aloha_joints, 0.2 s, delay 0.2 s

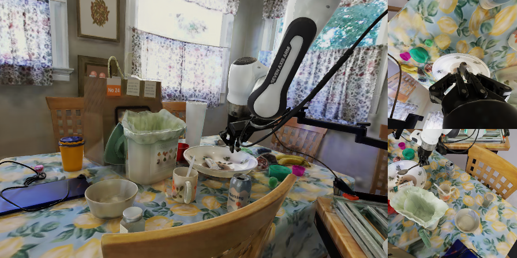R joints 2 20 -44 -139 -28 167 52, 387 -390 154, -2 -41 -91, 89 40 -20, 17. Camera 414 460 408, 15 -96 -22, -98 -18 8
[0.033, 0.354, -0.764, -2.424, -0.495, 2.907, 0.905, 0.19]

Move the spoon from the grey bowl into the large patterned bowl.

[-0.171, 0.773, -0.681, -2.138, -0.383, 3.074, 0.966, 0.00]
